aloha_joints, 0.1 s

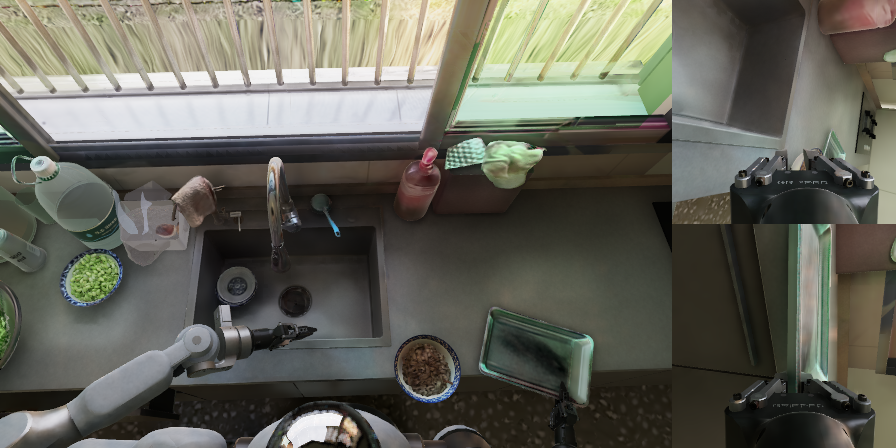R joints -133 65 64 91 -46 16 23, 163 -631 0, 89 -31 -35, 33 -12 94, 13. L joints 64 -9 7 -131 -145 21 -14, 295 47 151, 23 -81 -54, 18 -51 84, 20. Camera 44 -14 1270, 45 -1 -90, -2 -100 0
[1.122, -0.149, 0.127, -2.294, -2.538, 0.361, -0.251, 0.20, -2.323, 1.126, 1.116, 1.593, -0.804, 0.287, 0.408, 0.13]

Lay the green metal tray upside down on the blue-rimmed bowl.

[1.122, -0.149, 0.127, -2.294, -2.538, 0.361, -0.251, 0.21, -2.327, 1.129, 1.120, 1.602, -0.802, 0.284, 0.406, 0.00]
